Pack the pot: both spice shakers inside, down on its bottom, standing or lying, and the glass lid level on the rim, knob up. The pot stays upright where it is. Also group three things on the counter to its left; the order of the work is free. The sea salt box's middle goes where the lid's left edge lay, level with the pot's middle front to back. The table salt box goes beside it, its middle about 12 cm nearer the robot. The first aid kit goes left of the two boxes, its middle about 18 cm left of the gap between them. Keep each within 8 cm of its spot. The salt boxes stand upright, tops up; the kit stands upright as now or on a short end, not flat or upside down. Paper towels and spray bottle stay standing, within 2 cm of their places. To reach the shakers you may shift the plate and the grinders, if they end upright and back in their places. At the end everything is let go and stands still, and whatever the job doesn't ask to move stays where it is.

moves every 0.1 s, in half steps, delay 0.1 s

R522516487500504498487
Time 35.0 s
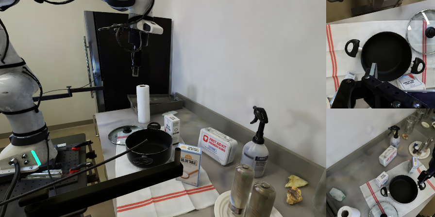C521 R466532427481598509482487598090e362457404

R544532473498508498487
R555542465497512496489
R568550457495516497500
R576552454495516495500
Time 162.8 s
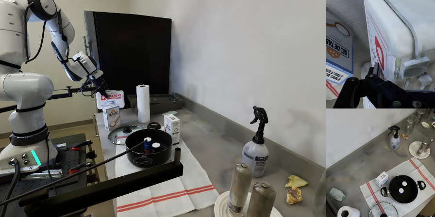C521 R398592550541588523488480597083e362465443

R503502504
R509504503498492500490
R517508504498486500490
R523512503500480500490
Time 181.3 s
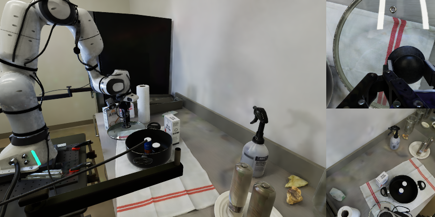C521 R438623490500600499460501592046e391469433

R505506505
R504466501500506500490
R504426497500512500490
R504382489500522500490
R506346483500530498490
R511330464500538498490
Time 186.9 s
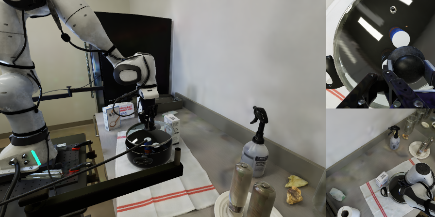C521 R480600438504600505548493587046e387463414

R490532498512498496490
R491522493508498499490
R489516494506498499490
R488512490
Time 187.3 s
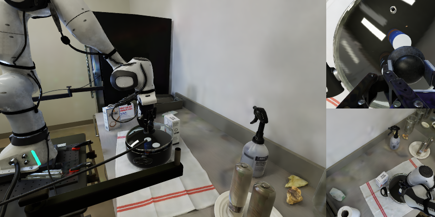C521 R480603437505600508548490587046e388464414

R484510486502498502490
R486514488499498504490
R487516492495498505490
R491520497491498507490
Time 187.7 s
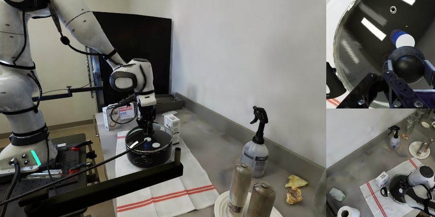C521 R479604436505600507548491587046e389464414

R492522501489500508490
R494520503491500509490
R499520506491500509490
R501520504491502509490
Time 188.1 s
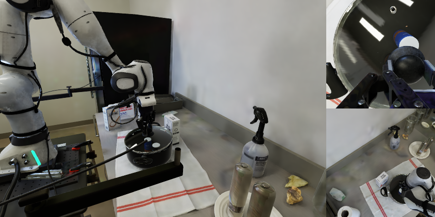C521 R478606436503600503547496588046e390465415

R502518502493502509490
R500518500495502507490
R500514498497500507490
R497510496497500507490
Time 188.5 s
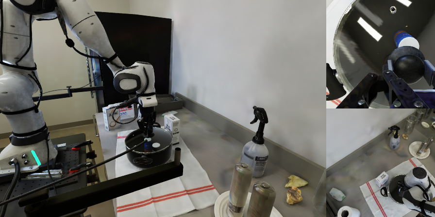C521 R479608436502600500547499588046e392466416

R495508497497500507490
R496506499
R496506499
R496506499
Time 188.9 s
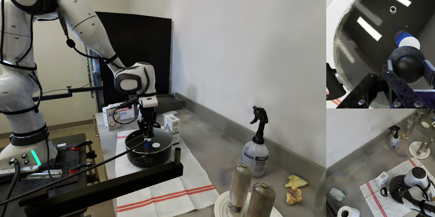C521 R479608436502600500547499588046e393466416

R496506499
R496504499
R496504499
R496502499
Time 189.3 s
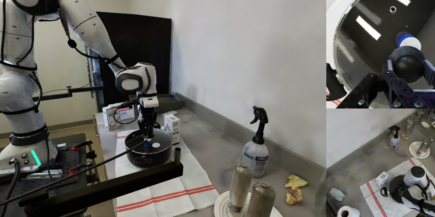C521 R479609436500600499547501588046e393466416

R496502499
R496502501
R496502499500500500521
R496502499500500500521
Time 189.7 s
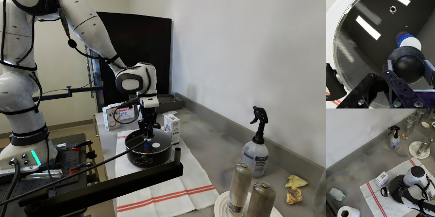C521 R479609436500600499548501588046e393466416

R496500499500500500521
R496500499500500500515
R498464500500500500505
R500428500
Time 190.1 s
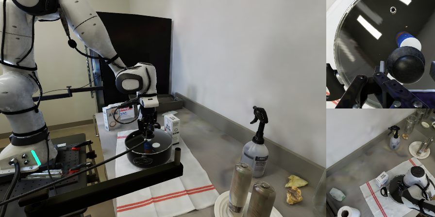C521 R479609436499600499547501588068e392466416

R512390512502510500500
R522366523502518498500
R541372546502528498500
R554388565502534498500
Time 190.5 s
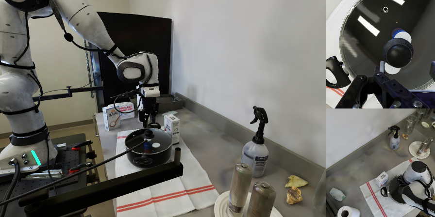C521 R482592439500600499554501584068e387463415

R562422574500536500500
R566452577500536500500
R566476573500532502500
R572496574500532502517
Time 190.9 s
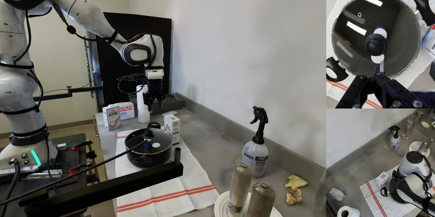C521 R491578450501600499570500572068e387463417

R576508578500532502517
R577514581500532502515
R577526583500530502505
R575536584503528504500
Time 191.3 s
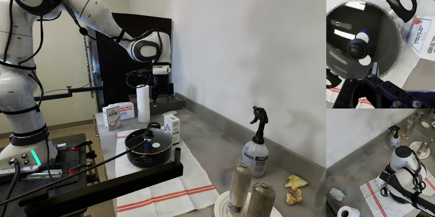C521 R499577459501600499579500561084e393467421

R570542578503526504500
R556540560503520504500
R544546550505516503500
R534548539505512503500
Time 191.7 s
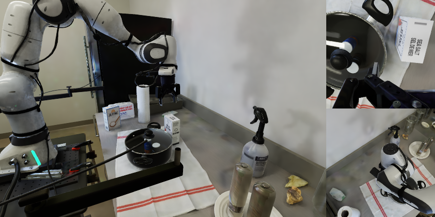C521 R506581466501600497586501552084e401473426

R525548535505510503500
R521544531507508503500
R519540532506506501500
R519536530506506501500
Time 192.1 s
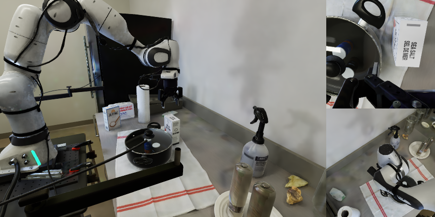C521 R509586468500600496588502548084e405476428

R517532530506506501500
R516532528508506501500
R516534528508504501500
R516532526508504501500
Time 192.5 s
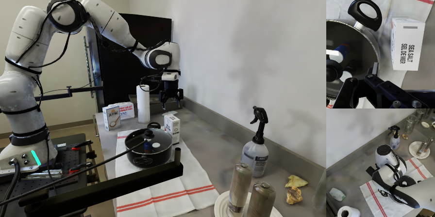C521 R510588470500600496589502546084e406478430

R514526524508502499500
R511522523508502499500
R511518523508502499500
R511516521508502499500
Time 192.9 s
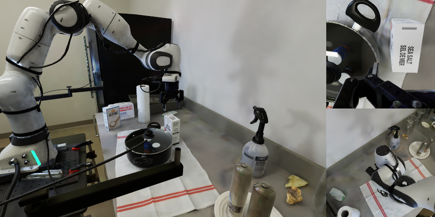C521 R510589470499600496589502545084e407479430

R511518519508502499500
R511516517508500499500
R508514511
R503508508
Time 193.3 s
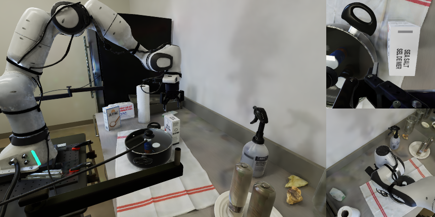C521 R511591472500600499590501544084e408480431

hold
hold
R500494498
R498496498
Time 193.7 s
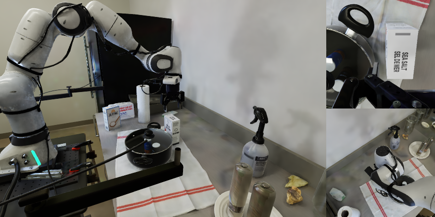C521 R512592473500600499589500545084e409480431

R497496496
R495498497
R495498497
R496498499
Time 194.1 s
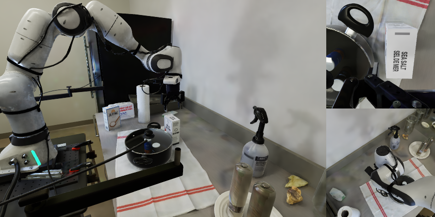C521 R512592473500600500589500545084e409480431

R496498499
R496498499
R496498499
R496498499
R496498499
R496498499
R496498499
R496498499
R496498499
R495500497
R495500497
R495500497
R496500499
hold
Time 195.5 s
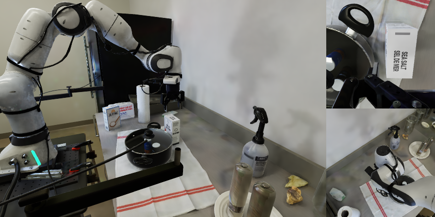C521 R512592473500600500589500545084e409480431

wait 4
R500522500
R498546500
R500566502
R507580505500502498500
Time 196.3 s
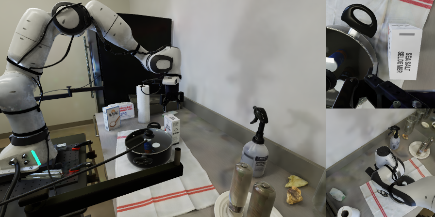C521 R510594472498600499589502545084e409481431

R513586508
R518588509
R518580509
R520572511
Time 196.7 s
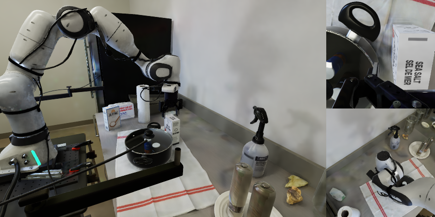C521 R509605472498600499589503545084e412484432

R520550511
R520532511
R520520511503502495460
R520512511503502495460
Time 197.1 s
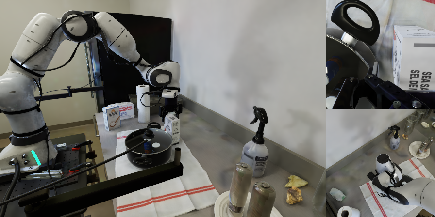C521 R509610472498600499589502545082e414486433

R518512509501502496460
R513510506500500498460
R509510503500500500460
R502510500498500502460
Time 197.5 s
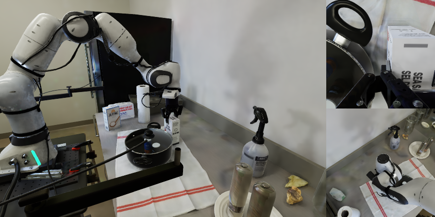C521 R511610473500600500589500545045e414487434

R500512500498500502460
R500512500498500502460
R500502500498500502460
R500492500
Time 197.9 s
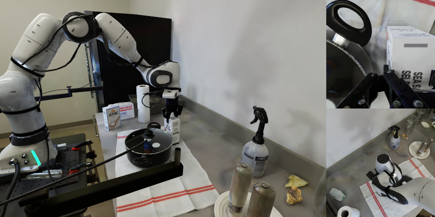C521 R511610473500600500589500545045e414487434

R500480500
R500466500
R500450500
R500434500
R500422500
R500414500
R498420498
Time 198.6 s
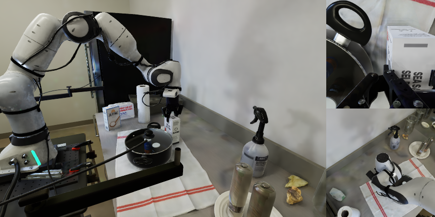C521 R512607474500600500589500545045e414486433

R495430497
R493440495
R491448495
R491450495
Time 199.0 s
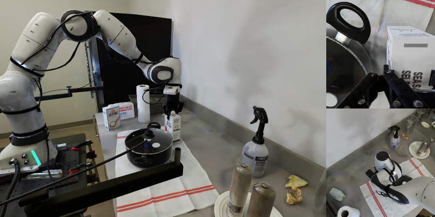C521 R512605474500600500589500545045e413485433

R493450495
R493454495
R497464494
R497480494
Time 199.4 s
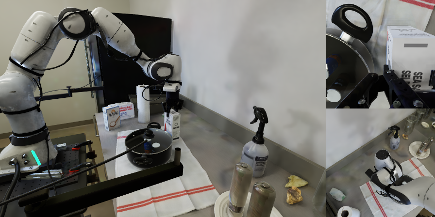C521 R512599474499600500589501545045e411484432

R497498496
R497510496
R497516496
R500514498
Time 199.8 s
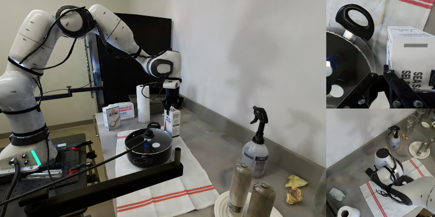C521 R511598473499600500589501545045e410482432

R502510500
R507506503
R509504503
R509502503
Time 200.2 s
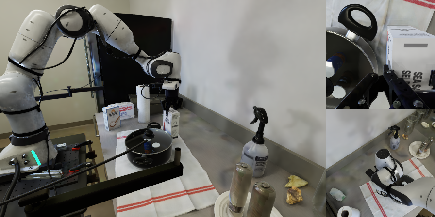C521 R510599473498600499589502545045e410482432

R509502503
R509502503
R506502501
R504500501
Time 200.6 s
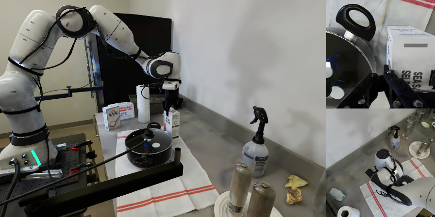C521 R511599473499600500590501545045e410482432

hold
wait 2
R501468522
R499438547
R487410575500498500490
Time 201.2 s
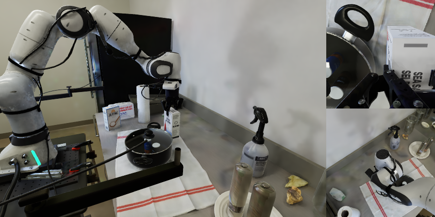C521 R512598475501600500590500545045e410482433

R472392593
R444390597501494504490
R423396594499494504490
R408420573499494504490
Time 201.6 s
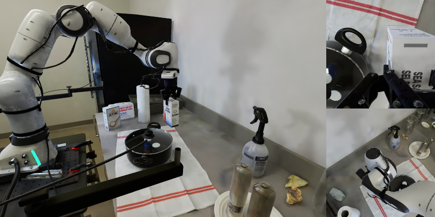C521 R508584491502600501589498546045e406480436

R399442552499496506490
R396460536499496506490
R388478519499496506490
R382486510499496506490
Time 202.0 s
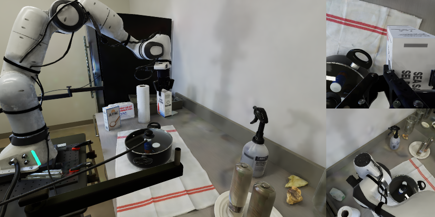C521 R497577501502600501588498548045e399476437

R378490506499496504490
R377498504
R377502504500494500490
R379508502
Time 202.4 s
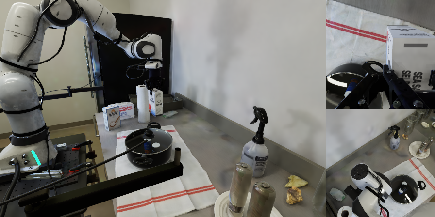C521 R482577505500600499587501550045e393471435

R381514502
R383518499502496500490
R385520499504494499490
R389526501504494499490
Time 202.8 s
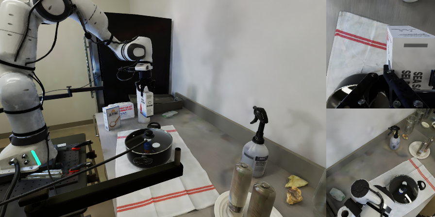C521 R468581507499600499586501552045e387467433

R393530504
R396534506
R404542510502496498490
R413550515
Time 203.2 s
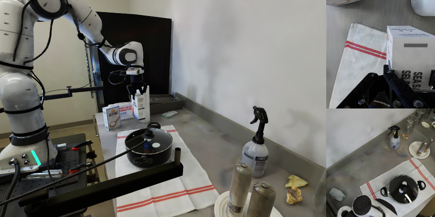C521 R454588510499600500585501553045e383466433

R422554518
R437562522502496500490
R453564523
R467564521
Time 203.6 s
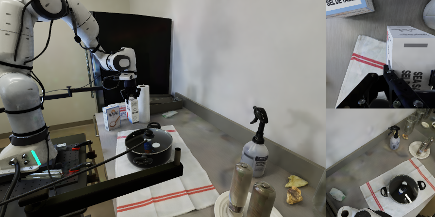C521 R444598514500600500584500555045e383467436

R476556518
R484548513
R487538508
R491530505
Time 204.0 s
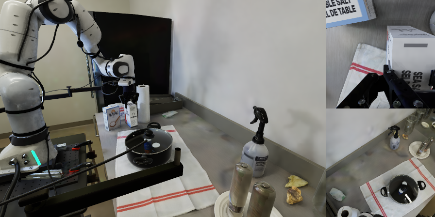C521 R442606516500600500583500555045e385469440

R492524503
R492520503
R492518503
R492516503
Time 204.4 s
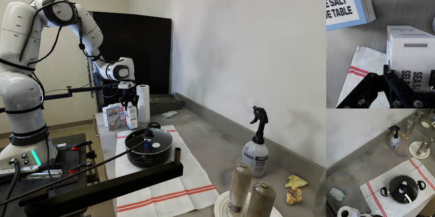C521 R442609517500600500583500555045e387471441

R492518503
R492512503
R494508501
R494508501
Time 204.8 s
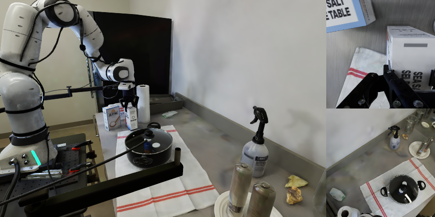C521 R441610517500600500583500555045e387471442

R494508501
R494508501
R494508501
R496508499
R496506499
R496506499
R497506496
R497506496
R497506496
R497506496
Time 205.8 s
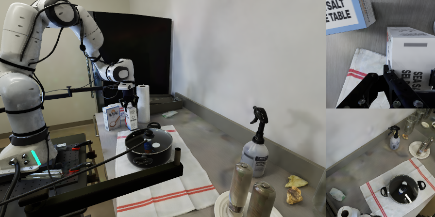C521 R441610517500600501583500555045e387471442

R497506496500500500530
R497504496500500500530
R497504496500500500529
R495504493498500500522
